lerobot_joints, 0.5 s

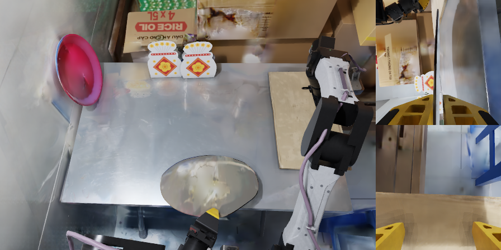R joints -15 140 120 -60 29 70, 472 -435 35, 1 -49 -87, -100 -5 1, 61. L joints -96 110 14 73 -65 70, 122 -64 60, 86 -48 -16, -13 10 -99, 6. Camera -12 -27 825, 46 4 -89, 1 -100 -4
{"right_j1.pos": -14.9, "right_j2.pos": 140.5, "right_j3.pos": 119.5, "right_j4.pos": -60.2, "right_j5.pos": 28.8, "right_j6.pos": 70.2, "right_grip.pos": 65, "left_j1.pos": -96.0, "left_j2.pos": 110.0, "left_j3.pos": 14.3, "left_j4.pos": 72.6, "left_j5.pos": -64.8, "left_j6.pos": 70.3, "left_grip.pos": 6}

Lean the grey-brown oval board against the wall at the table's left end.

{"right_j1.pos": -14.9, "right_j2.pos": 140.5, "right_j3.pos": 119.5, "right_j4.pos": -60.2, "right_j5.pos": 28.8, "right_j6.pos": 70.2, "right_grip.pos": 65, "left_j1.pos": -91.5, "left_j2.pos": 103.3, "left_j3.pos": 12.8, "left_j4.pos": 68.3, "left_j5.pos": -62.2, "left_j6.pos": 66.9, "left_grip.pos": 0}
